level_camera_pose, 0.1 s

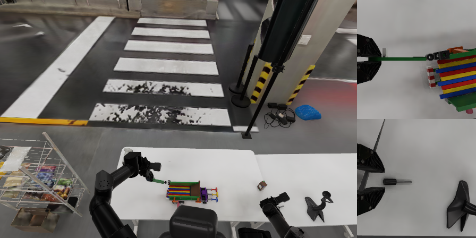R 758 1380 454, 60 78 18, 29 0 -96, 25. L -156 1275 602, 25 97 -5, -18 0 -98, 6. Camera 1398, 2 72 69, 100 -3 0
R690845364560578518529500404025 L461819401525597495482500402006

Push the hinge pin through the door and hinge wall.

R691846364560578518529500404025 L461819401525597495482500402000
